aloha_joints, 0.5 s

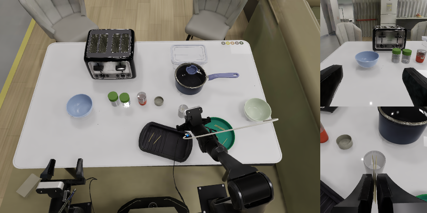R joints 9 90 -37 2 -11 -2, 387 -206 107, 77 17 -61, 23 -97 1, 3. L joints -4 1 3 0 5 2, 186 296 185, 100 -1 -7, -1 -100 -5, 82. Camera 5 -46 975, 45 -3 -89, -6 -100 1
[-0.074, 0.017, 0.051, -0.007, 0.083, 0.038, 1.00, 0.159, 1.568, -0.642, 0.040, -0.199, -0.034, 0.04]

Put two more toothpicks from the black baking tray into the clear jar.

[-0.074, 0.016, 0.051, -0.007, 0.083, 0.038, 1.00, 0.153, 1.563, -0.666, 0.007, -0.244, 0.000, 0.00]
